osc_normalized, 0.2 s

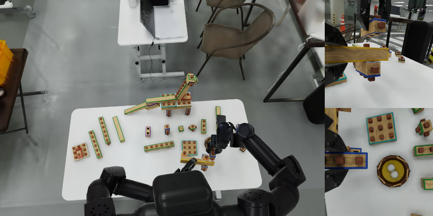R 361 -250 171, -8 6 -100, -21 -98 -5, 31. L 319 -145 123, 63 -69 -35, -35 15 -93, 31. Camera 7 38 1464, 45 -2 -89, -7 -100 -1

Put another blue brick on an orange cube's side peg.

[-0.029, 0.044, 0.031, 0.003, 0.023, -0.029, 1.00, 0.002, 0.009, -0.001, 0.004, -0.003, -0.005, 1.00]
